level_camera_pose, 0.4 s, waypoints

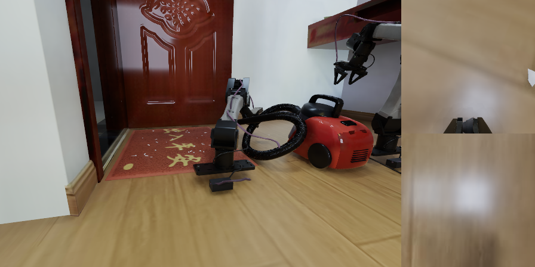R 736 -13 1032, -11 89 45, 97 0 25, 90. L 350 250 1198, 61 69 39, 57 -4 -82, 5. Camera 306, 0 24 97, 100 0 0
R684497508489589545597500525090 L588562550561569539557496418005

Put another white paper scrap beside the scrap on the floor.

L597564552565564541555499416003
